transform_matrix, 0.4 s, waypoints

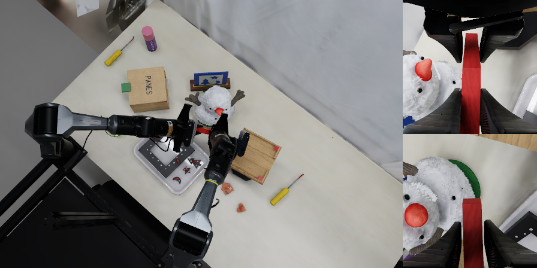R 411 -96 170, 30 35 -89, -81 -40 -43, 21. L 376 -41 186, 59 -42 -69, -80 -39 -45, 16. Camera 170 -243 1273, 18 16 -97, 67 -74 0
right matrix: 0.502 -0.812 0.298 0.411 -0.849 -0.397 0.349 -0.096 -0.165 -0.428 -0.889 0.170; gripper: 0.021
left matrix: 0.083 -0.804 0.589 0.376 -0.822 -0.390 -0.415 -0.041 0.563 -0.450 -0.693 0.186; gripper: 0.016

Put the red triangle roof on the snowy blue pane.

right matrix: 0.501 -0.815 0.292 0.409 -0.848 -0.395 0.352 -0.093 -0.172 -0.424 -0.889 0.170; gripper: 0.040
left matrix: 0.082 -0.800 0.594 0.376 -0.817 -0.396 -0.420 -0.041 0.571 -0.451 -0.686 0.186; gripper: 0.000
